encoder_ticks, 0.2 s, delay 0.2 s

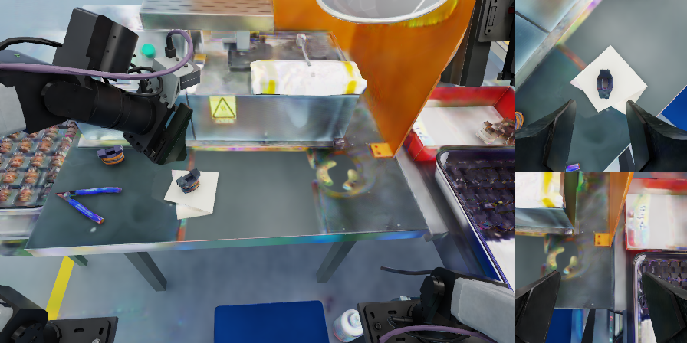R joints -16 58 76 -52 -13 -10, 275 -352 309, 84 1 -55, 2 -100 2, 87. L joints -30 78 59 -29 12 15, 292 114 148, 46 -50 -73, -75 -66 -2, 53. Camera -78 -4 551, 60 -6 -80, -6 -100 3
1871,2713,2908,1460,1895,1932,87,1709,2935,2716,1717,2181,2219,53

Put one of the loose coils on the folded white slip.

1871,2713,2908,1460,1895,1932,87,1720,2915,2743,1617,2200,2237,54
